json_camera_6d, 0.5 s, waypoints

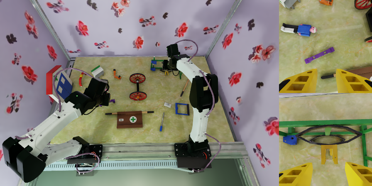R 208 -183 955, 4 -6 100, 100 4 -4, 45. L -198 21 767, 6 -8 99, 99 13 -5, 26. Camera 847, 0 -50 -86
{"right": {"position": [0.208, -0.183, 0.955], "rotation": [0.034, -0.998, -0.059, 0.999, 0.036, -0.039], "gripper": 0.045}, "left": {"position": [-0.198, 0.021, 0.767], "rotation": [0.124, -0.988, -0.090, 0.990, 0.129, -0.050], "gripper": 0.026}}

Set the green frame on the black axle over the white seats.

{"right": {"position": [0.208, -0.192, 0.975], "rotation": [0.038, -0.996, -0.078, 0.999, 0.039, -0.017], "gripper": 0.046}, "left": {"position": [-0.198, 0.020, 0.767], "rotation": [0.123, -0.988, -0.091, 0.990, 0.128, -0.051], "gripper": 0.026}}
